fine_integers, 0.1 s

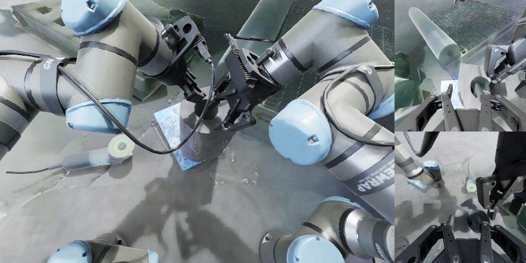R 330 -52 360, -7 60 -79, 96 26 10, 60. L 423 -11 372, 33 -48 -82, -90 -43 -11, 61. Camera 72 2 745, 49 -3 -87, -2 -100 2
33037,-5209,36002,-15598,-21038,-6411,5960,42306,-1083,37223,23346,-15354,8250,6076

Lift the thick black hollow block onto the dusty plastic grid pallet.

32999,-5080,35722,-15436,-21130,-6365,5960,42359,-1167,36935,23287,-15413,8231,6021
